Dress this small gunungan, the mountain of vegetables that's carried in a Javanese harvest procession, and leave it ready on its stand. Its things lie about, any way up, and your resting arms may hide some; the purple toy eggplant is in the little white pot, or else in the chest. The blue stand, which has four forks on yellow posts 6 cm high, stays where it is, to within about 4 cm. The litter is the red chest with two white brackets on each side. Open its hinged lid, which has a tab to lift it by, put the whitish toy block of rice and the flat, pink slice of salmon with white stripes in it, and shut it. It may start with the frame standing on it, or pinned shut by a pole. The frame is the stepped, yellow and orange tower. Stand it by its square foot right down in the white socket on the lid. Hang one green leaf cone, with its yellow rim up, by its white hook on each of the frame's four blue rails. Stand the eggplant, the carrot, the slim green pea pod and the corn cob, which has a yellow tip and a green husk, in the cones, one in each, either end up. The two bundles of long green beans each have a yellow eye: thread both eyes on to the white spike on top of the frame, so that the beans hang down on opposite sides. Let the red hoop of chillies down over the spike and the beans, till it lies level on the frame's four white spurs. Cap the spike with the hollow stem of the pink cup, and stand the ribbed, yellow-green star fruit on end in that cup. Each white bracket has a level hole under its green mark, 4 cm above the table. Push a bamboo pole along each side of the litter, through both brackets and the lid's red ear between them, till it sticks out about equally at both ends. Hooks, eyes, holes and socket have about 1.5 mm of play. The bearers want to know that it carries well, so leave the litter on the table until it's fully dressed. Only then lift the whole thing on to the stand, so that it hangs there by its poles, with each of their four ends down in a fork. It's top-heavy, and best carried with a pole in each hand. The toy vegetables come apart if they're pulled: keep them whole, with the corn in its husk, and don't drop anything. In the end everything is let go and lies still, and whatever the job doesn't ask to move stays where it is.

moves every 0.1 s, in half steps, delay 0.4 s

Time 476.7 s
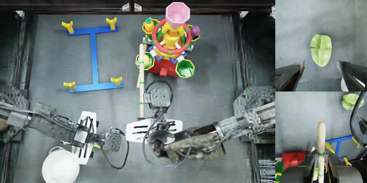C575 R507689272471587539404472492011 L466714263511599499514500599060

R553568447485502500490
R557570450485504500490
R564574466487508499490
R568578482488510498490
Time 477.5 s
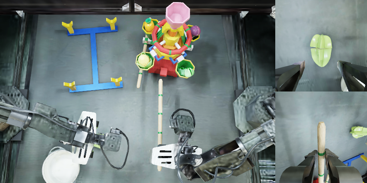C575 R520703254464591522407463502011 L466714263511599499514500599060

R539546525505506496490
R535542522505504496490
R532540519507504495490
R528536519507502495490
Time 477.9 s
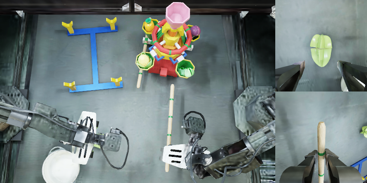C575 R528710255463591520409461511011 L466714263511599499514500599060

R526534515507502495490
R525532513505502496490
R525532513506500493490
R523532514506500493490
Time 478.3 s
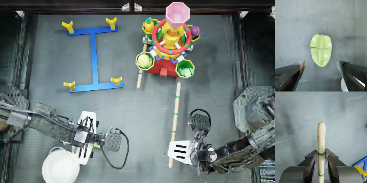C575 R530712257463590521410460514011 L466714263511599499514500599060

R523532514506502493490
R523530512506502493490
R519528509506500493490
R518526507506498493490
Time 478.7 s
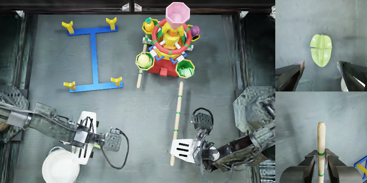C575 R532713258462590521410459515011 L466714263511599499514500599060

R518526507506498493490
R516526506506498493490
R516526506506500493490
R518526507506500493490
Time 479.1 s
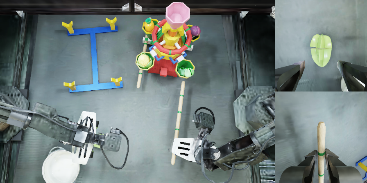C575 R533714259462590522411458516011 L466714263511599499514500599060

R517526508507500491490
R516526506507498491490
R516526506505498491490
R516526506506498493490
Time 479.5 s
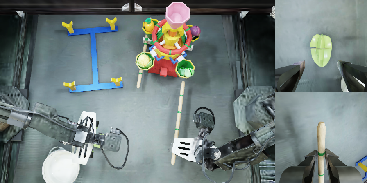C575 R533714259462590521411458517011 L466714263511599499514500599060

R514524507506498493490
R516526506506498493490
R517526508506500493490
R513518505504500494490
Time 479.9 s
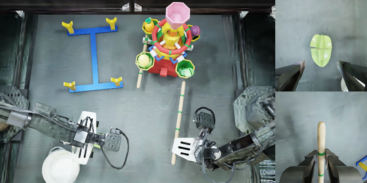C575 R533714259462590521411458517011 L466714263511599499514500599060

R507510501503498497490
R510514502
R511518504504500494490
R511522504506498493490
R511522504506498493490
R511522504506498493490
R511522504506498493490
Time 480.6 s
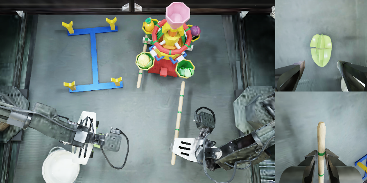C575 R533713259461590520411457517011 L466714263511599499514500599060

R511522504506498493490
R511522504506498493490
R511522504506498493490
R511522504506498493490
R511522504506498493490
R511522504506498493490
R511522504506498493490
R511522504506498493490
R508516503505498496490
R507510501503500497490
R507512501
R507516501504500494490
R507518501504498494490
R507518501504498494490
R508520503504498494490
R508520503504500494490
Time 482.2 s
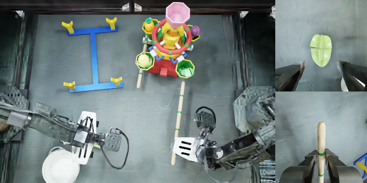C575 R532712259460589520412456518011 L466714263511599499514500599060

R508520503504498494490
R508520503504498494490
R509520505504500494490
R509520505504500494490
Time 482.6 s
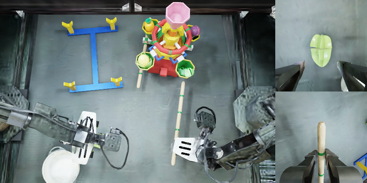C575 R532711258460589519412456518011 L466714263511599499514500599060

R509520505504500494490
R509522505506500493490
R509522505506500493490
R508522503504500494490
R508522503504500494490
R505506502502500499490
R503492501499500503490
R502482499498498505490
R502482499498498505490
R502480499498500505490
R500482500498500505490
R503496501
R503510503
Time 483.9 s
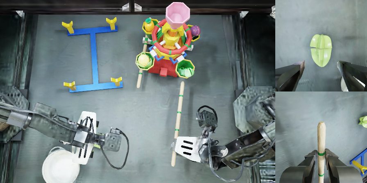C575 R531705257454588516415452520011 L466714263511599499514500599060

R505520502504500494490
R505522502504500494490
R505522502504498494490
R505522502504498494490
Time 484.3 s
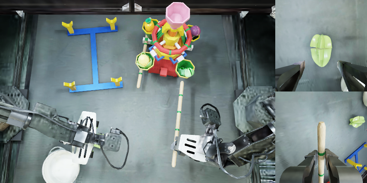C575 R531700257450586513417448521011 L466714263511599499514500599060

R507524501506500493490
R506526504506500493490
R505524502506500493490
R505526502506498493490
R505524502504498494490
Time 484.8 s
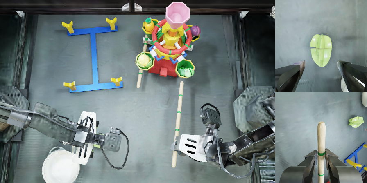C575 R531700257450586512417448521011 L466714263511599499514500599060

R505524502504500494490
R506526504506500493490
R506526504506500493490
R506526504506500493490
R505510502504500498490
R503494501501500502490
R503484501498500505490
R503482501496498506490
R503482501498498505490
R504484500498500505490
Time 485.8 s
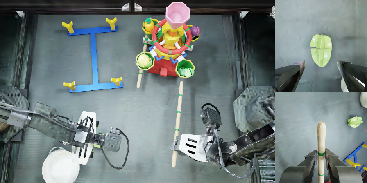C575 R530698257448584512419446522011 L466714263511599499514500599060

R505500502
R505514502
R504526500506498493490
R504528500505498491490
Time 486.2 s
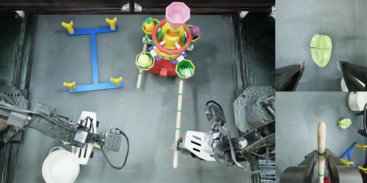C575 R530689257441581507423441525011 L466714263511599499514500599060

R504528500505498491490
R504528500506498493490
R503526501506500493490
R503528503506500493490
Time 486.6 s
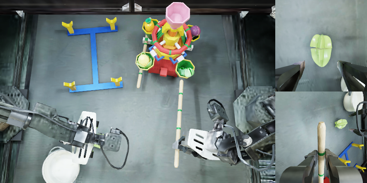C575 R530688257440580506424441526011 L466714263511599499514500599060

R503528501506500493490
R503528501506500493490
R503528501506498493490
R504528500506498493490
R505528502506500493490
R506536498507500491490
R505544496508500488490
R508560488513498484490
R509574481515498480490
R513590484519498474490
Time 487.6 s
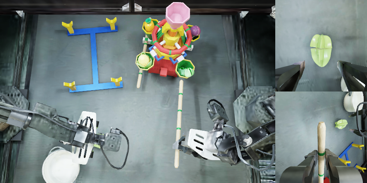C575 R530688257440580506424441526011 L466714263511599499514500599060

R515600489520498472490
R518606501522498471490
R522608506523498468490
R518584507519500474490
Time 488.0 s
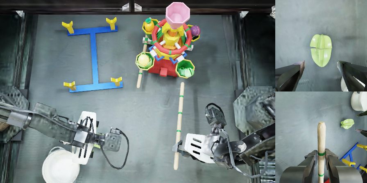C575 R531696255447584511419446523011 L466714263511599499514500599060

R520578515517500478490
R521576524515498480490
R521568524514498481490
R523560534513498484490
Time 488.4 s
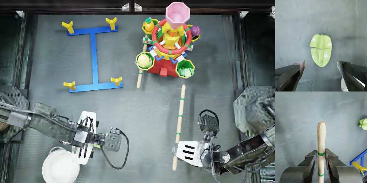C575 R533708255457589518413454519011 L466714263511599499514500599060

R523554543510498487490
R523550543510498487490
R522546536510500487490
R522540532509500490490
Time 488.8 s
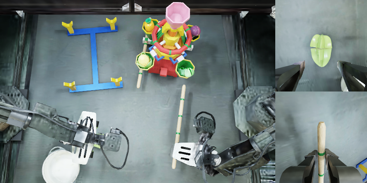C575 R534716257463590522410460516011 L466714263511599499514500599060

R524538531509498490490
R522534530507500491490
R521530528507500491490
R520530526507500491490
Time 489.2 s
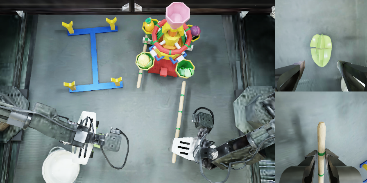C575 R534719261465591523409461515011 L466714263511599499514500599060

R519528520507498491490
R520526522507498491490
R521526524505500491490
R519526520506500493490
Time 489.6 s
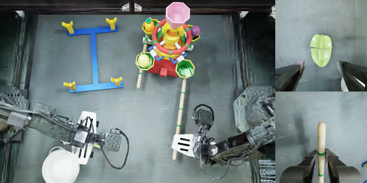C575 R535720263465591524409461516011 L466714263511599499514500599060

R519526518508500492490
R519526514507500491490
R518524512505500491490
R519524514505500491490
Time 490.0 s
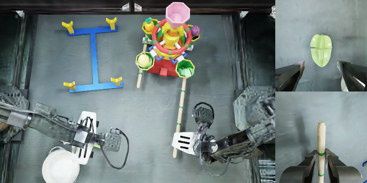C575 R535721265465591523409461515011 L466714263511599499514500599060

R518524512505500491490
R518524512505500491490
R518526512507500491490
R518526512507500491490
R521526513507500491490
R518526512505500491490
R518526512505500491490
R520526511507500491490
R519526514507500491490
R521526513507500491490
R520526511507500491490
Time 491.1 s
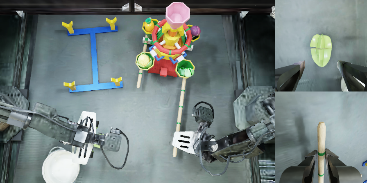C575 R535720265465591523409461515011 L466714263511599499514500599060

R518526512505500491490
R521528513507500491490
R520526517507500491490
R524528525507500491490
R525528533506500489490
R525528539506500489490
R525526539507500491490
R526526535507500491490
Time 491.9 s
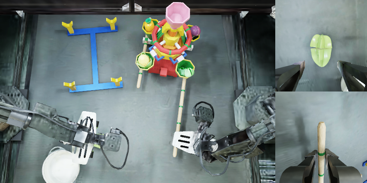C575 R536721266465591524409461515011 L466714263511599499514500599060

R524526531505500491490
R523526529504500489490
R523526527504500489490
R524526525506500489490
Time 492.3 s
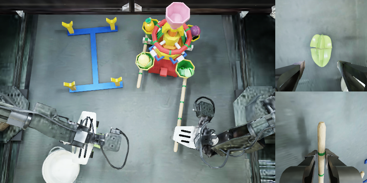C575 R536721270466591524409461515011 L466714263511599499514500599060

R524526520507500491490
R524526520505500491490
R524526520504500489490
R521526519504500489490
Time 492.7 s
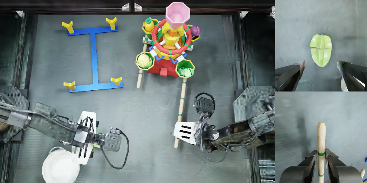C575 R537721273466591524409462515011 L466714263511599499514500599060

R522526515504500489490
R523526512505500491490
R522526510505500491490
R522526510504500489490
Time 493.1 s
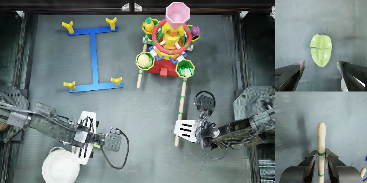C575 R537721274466591524409462515011 L466714263511599499514500599060

R522526510504500489490
R522526510504500489490
R519526509505500491490
R519526509505500491490
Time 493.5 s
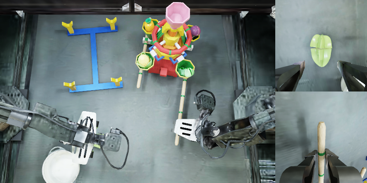C575 R537721275466591524409462515011 L466714263511599499514500599060

R519526509505500491490
R522526510504500489490
R522526510504500489490
R522526510504500489490
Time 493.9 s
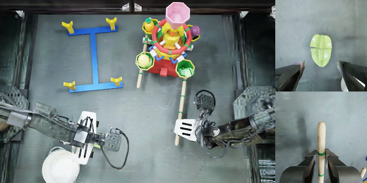C575 R537721275466591524409462515011 L466714263511599499514500599060

R523526523504500489490
R527526536504500489490
R529526546504500489490
R528526549504502489490
R526526535504500489490
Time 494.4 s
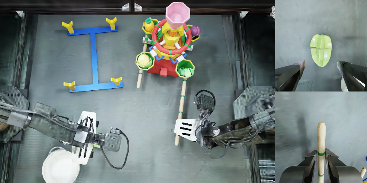C575 R537721275466591524409462515011 L466714263511599499514500599060

R525526528504500489490
R527526528502500490490
R526526530502500490490
R525526524502500490490
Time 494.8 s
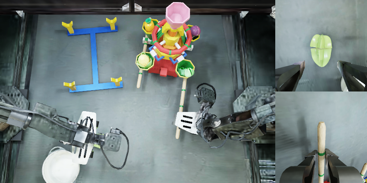C575 R538721281466591524409462515011 L466714263511599499514500599060

R526526519504500489490
R525528518503500488490
R526526519503500488490
R526528519502500488490
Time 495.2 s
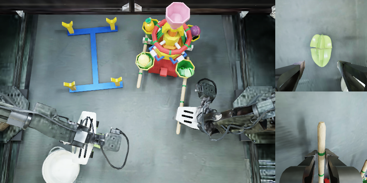C575 R539721285466591524409461515011 L466714263511599499514500599060

R526528519502500490490
R526528519502500490490
R525526513502500488490
R524526509503500488490
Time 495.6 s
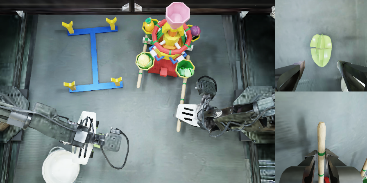C575 R539721286466591524409462515011 L466714263511599499514500599060

R522526506502500488490
R522526506502500488490
R522526506502500490490
R522526506502502490490
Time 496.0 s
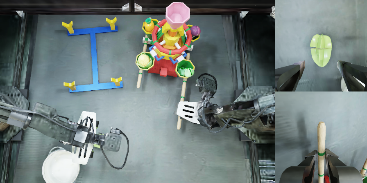C575 R540721288466591524409462515011 L466714263511599499514500599060

R522526506502502490490
R522528506503500488490
R522526506503500488490
R524526505502500488490
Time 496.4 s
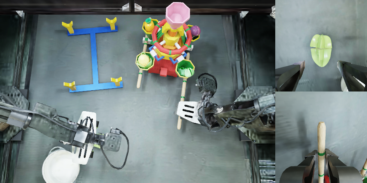C575 R540721288466591524409462514011 L466714263511599499514500599060

R521526504502500490490
R521526504502500490490
R521526504502500490490
R521526504502500488490
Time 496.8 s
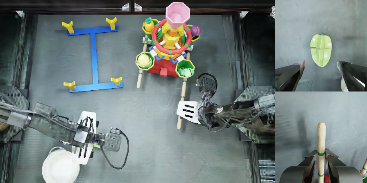C575 R540721288466591524409462514011 L466714263511599499514500599060

R523528514502500488490
R525526524502502488490
R526526530502502488490
R526526526502502488490
R527528521502500488490
R525528513502500490490
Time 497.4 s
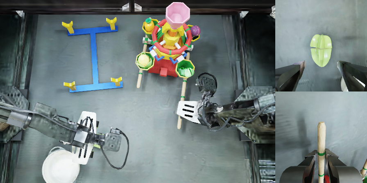C575 R540721290466591524409462515011 L466714263511599499514500599060

R525526513502500490490
R525526513502500488490
R526528515502500488490
R525528518500500489490
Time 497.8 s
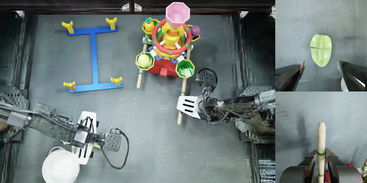C575 R540721293466591524409462515011 L466714263511599499514500599060

R525528513500500489490
R524526509500502489490
R523526503502500488490
R525528502502500488490
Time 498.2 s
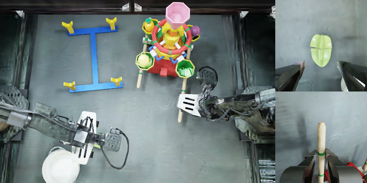C575 R541721295466591524409462514011 L466714263511599499514500599060

R522528501502500488490
R522526501500500489490
R522526501502500488490
R522526501502500488490
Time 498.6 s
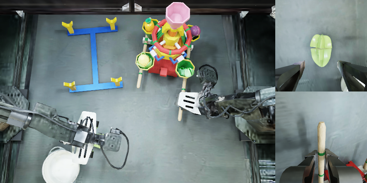C575 R541721296466591524409462515011 L466714263511599499514500599060

R523528503502500488490
R522528501500500489490
R522528501500500489490
R523528503502500488490
R523528503502500488490
R523528503502500488490
R524528501500500489514
R525528502502500488514
R522526501502500488511
R523526503502500488500
R522526501500500489500
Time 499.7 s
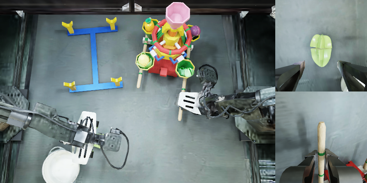C575 R541721296466591524409462515013 L466714263511599499514500599060

R522526501500502489500
R522528501500500489500
R522528501502500488500
R522528501502500488500
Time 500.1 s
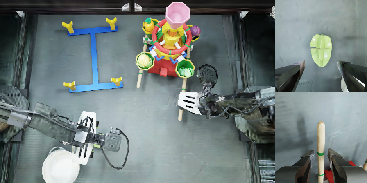C575 R541721296466591524409462514024 L466714263511599499514500599060

R518528481502500488500
R514530461502500490500
R509532446502498490500
R503528442502496490500
R504528448502498490500
